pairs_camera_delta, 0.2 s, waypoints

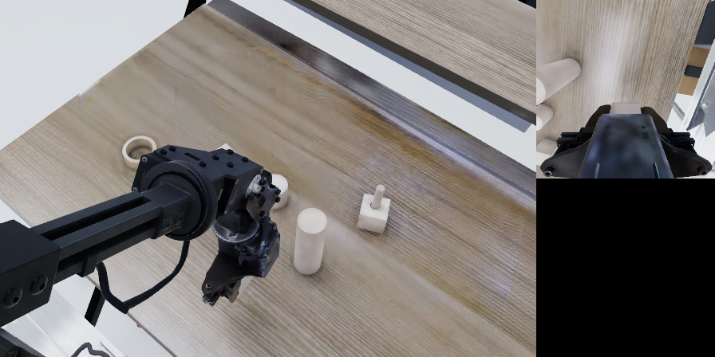R -29 89 574, -1 57 82, -51 70 -50, 30. Camera 602, 0 -57 -82

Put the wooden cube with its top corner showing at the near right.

position x=+44 y=+26 z=-21 rotation rx=-0.5 ry=-3.4 rz=-3.9 grip=-30
